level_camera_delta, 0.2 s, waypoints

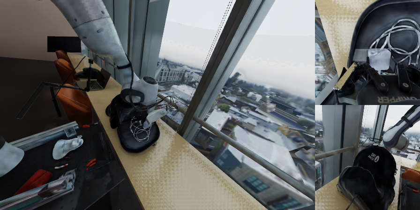R 7 442 487, 5 97 22, -72 19 -66, 56. Camera 522, 11 49 87, 98 -21 0

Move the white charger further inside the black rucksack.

R496497498499500500459
